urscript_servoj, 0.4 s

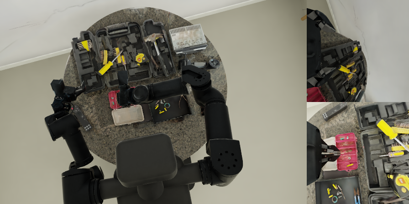R joints -61 -12 102 -90 -149 0 -69, 313 84 93, 0 9 -100, -9 -99 -9, 2. L joints 10 8 16 -114 -12 47 -40, 460 324 144, 77 -24 -59, -28 -96 2, 107. Camera 194 -41 1270, 7 -2 -100, -18 -98 0
servoj([-1.0588, -0.2143, 1.7849, -1.5783, -2.6025, -0.0079, -1.1974]) # right
rq_move(249) # right
servoj([0.1675, 0.1402, 0.2727, -1.9925, -0.2026, 0.8145, -0.7011]) # left
rq_move(0) # left

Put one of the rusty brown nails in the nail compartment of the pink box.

servoj([-1.0409, -0.0983, 1.7647, -1.3694, -2.5744, 0.1439, -1.1489]) # right
rq_move(255) # right
